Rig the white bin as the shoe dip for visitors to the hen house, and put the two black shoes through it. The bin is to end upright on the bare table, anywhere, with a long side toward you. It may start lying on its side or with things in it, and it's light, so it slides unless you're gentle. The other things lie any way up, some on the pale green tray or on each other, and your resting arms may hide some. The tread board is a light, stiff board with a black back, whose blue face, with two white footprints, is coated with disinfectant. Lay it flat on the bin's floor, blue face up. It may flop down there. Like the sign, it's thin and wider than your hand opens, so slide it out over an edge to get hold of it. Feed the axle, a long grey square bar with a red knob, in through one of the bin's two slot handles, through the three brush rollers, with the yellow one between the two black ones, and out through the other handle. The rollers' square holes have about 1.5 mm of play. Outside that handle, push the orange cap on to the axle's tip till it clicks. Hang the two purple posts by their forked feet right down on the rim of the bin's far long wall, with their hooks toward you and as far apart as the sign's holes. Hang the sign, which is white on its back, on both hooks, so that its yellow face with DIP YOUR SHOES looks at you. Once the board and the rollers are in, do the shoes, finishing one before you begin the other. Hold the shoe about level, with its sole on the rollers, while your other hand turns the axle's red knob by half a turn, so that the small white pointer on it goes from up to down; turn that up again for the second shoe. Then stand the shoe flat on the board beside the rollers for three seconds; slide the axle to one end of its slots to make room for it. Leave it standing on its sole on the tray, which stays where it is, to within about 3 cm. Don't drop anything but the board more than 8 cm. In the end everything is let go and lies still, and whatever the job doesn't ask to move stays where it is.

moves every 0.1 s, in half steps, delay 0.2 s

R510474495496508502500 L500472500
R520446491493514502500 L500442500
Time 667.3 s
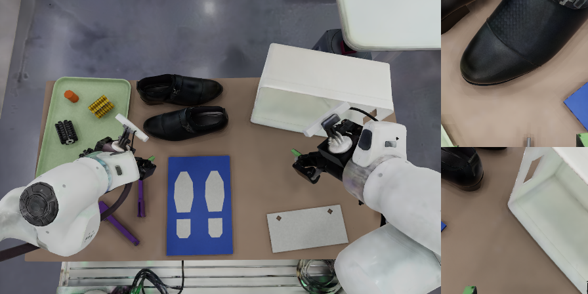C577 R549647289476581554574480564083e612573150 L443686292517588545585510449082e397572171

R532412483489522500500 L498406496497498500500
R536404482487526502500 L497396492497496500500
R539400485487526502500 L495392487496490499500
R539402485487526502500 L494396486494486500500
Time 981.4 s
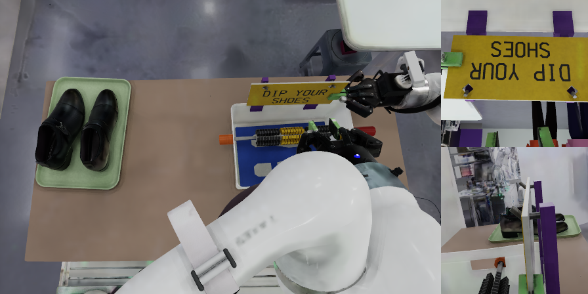C577 R570659321400496493493507600005e636596226 L548624291502568573401510493029e438585194

R500502500500500500515
R500502500500500500515
R500502500500500500515
R500502500500500500506
hold
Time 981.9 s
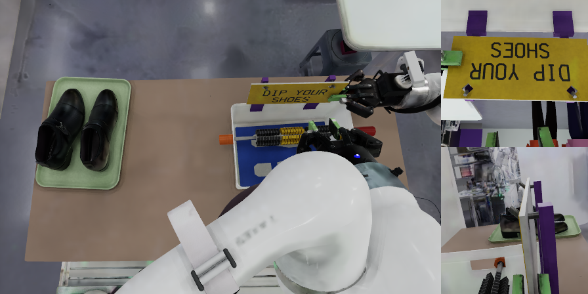C577 R570659321400496494493507600020e636596226 L548624291502568573401510493029e438585194

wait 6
R524500501
R550502503
R572500502
R574500503
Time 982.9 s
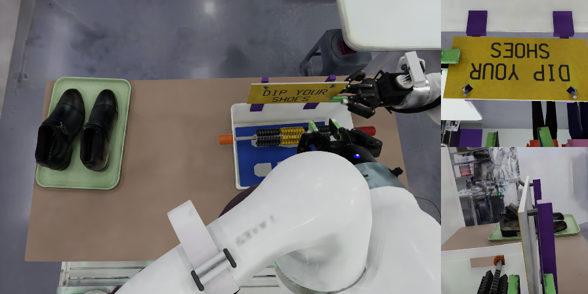C577 R572660322400497494494506600020e637596226 L548624291502568573401510493029e438585194

R560502504
R555500503
R551502501
R548500501
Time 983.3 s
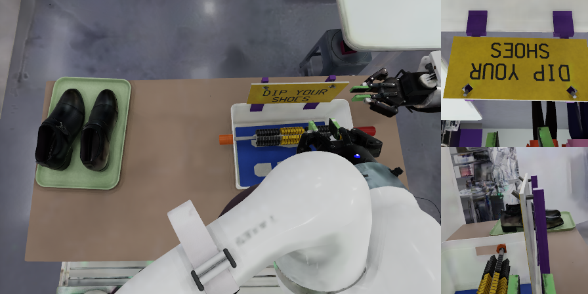C577 R587660323400496494494506600020e642600226 L548624291502568573401510493029e438585194

R537500502
R521500501
R517500500
R517500500
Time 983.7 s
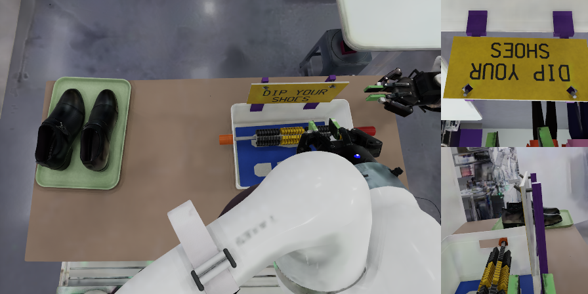C577 R596660323400496494494506600020e645603226 L548624291502568573401510493029e438585194

R520498499
R517498500
R514500500
R513500501
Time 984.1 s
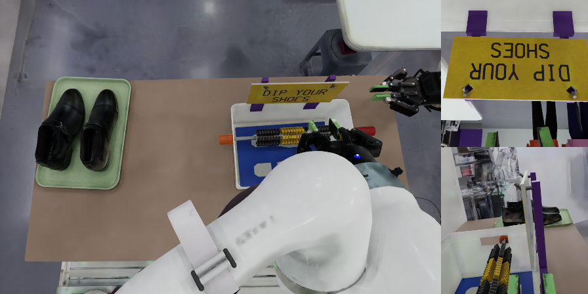C577 R600660323400496494494506600020e646604226 L548624291502568573401510493029e438585194

R514500500
R511498500
R504498498
hold
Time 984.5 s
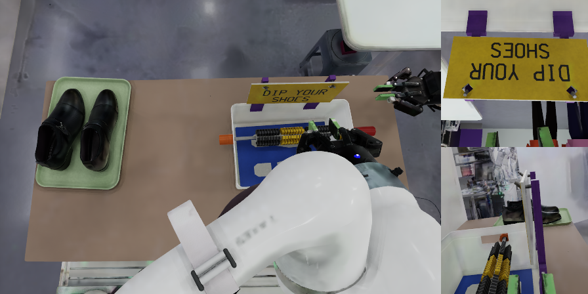C577 R602661323400496494494506600020e647605226 L548624291502568573401510493029e438585194

hold
hold
hold
hold
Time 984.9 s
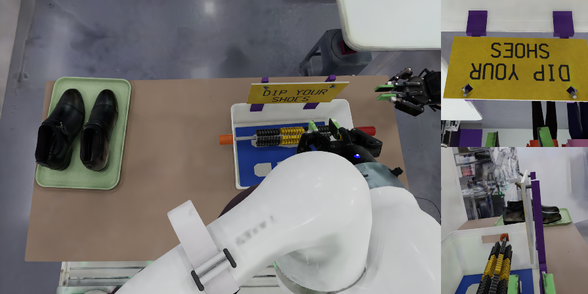C577 R602660323400496494493506600020e647606227 L548624291502568573401510493029e438585194

hold
hold
hold
hold
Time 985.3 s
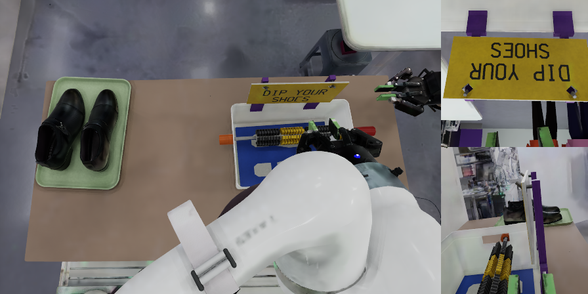C577 R602660323400496493493507600020e647606227 L548624291502568573401510493029e438585194

hold
hold
hold
hold
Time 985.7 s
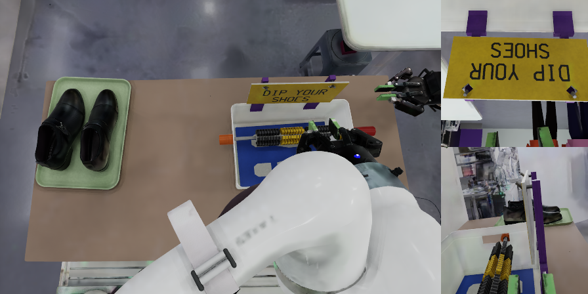C577 R602660323400496493493507600020e647606227 L548624291502568573401510493029e438585194

done
